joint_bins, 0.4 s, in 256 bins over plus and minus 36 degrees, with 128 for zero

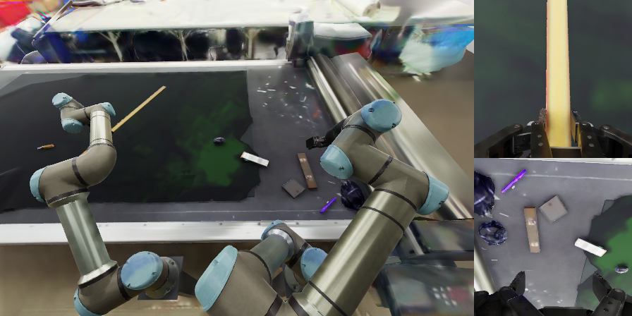R joints 45 -128 111 -95 -69 -42, 374 -356 423, 48 2 -88, -2 100 1, 88. L joints 117 -33 36 -106 -103 233, 772 773 148, 29 -12 -95, -45 -89 -3, 33. Camera -109 -38 974, 62 1 -78, -1 -100 -2

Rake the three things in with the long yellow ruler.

128 128 128 128 128 128 255 168 108 160 91 148 52 0
